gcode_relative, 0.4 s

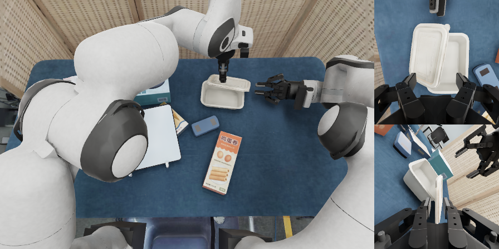R 629 -293 73, 13 97 -19, 57 8 81, 24. L 643 -129 155, -1 -15 -99, -100 6 0, 70. Camera 137 -19 826, 38 2 -92, 6 -100 0

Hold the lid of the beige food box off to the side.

T1 G91 G1 X-0.5 Y0.0 Z-0.9 A-0.4 B0.0 C-0.3 S23.5
T2 G91 G1 X0.0 Y0.0 Z0.0 A0.0 B0.0 C0.0 S70.3
